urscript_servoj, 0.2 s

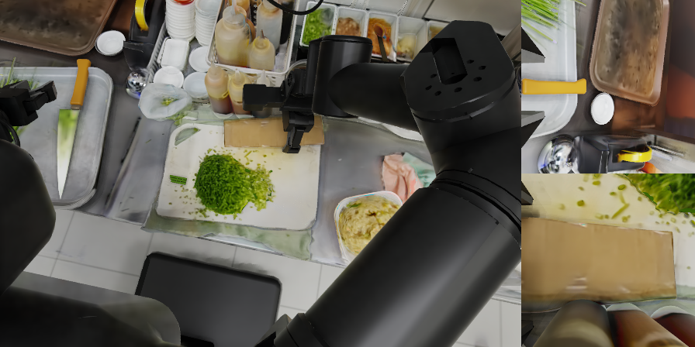R joints 83 -146 -40 -87 -43 13 37, 453 -190 18, -5 20 -98, 97 24 0, 100. L joints 14 5 20 -152 26 87 14, 387 322 152, 77 13 -63, 16 -99 0, 47. Camera 111 -201 753, 29 6 -95, 20 -98 0
servoj([1.4476, -2.5559, -0.7067, -1.5162, -0.7527, 0.2296, 0.6458]) # right
rq_move(16) # right
servoj([0.2441, 0.0856, 0.3482, -2.6551, 0.4564, 1.5154, 0.2453]) # left
rq_move(141) # left

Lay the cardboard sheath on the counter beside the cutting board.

servoj([1.4476, -2.5559, -0.7068, -1.5162, -0.7527, 0.2296, 0.6449]) # right
servoj([0.2847, 0.0869, 0.3823, -2.6872, 0.5426, 1.4883, 0.2878]) # left
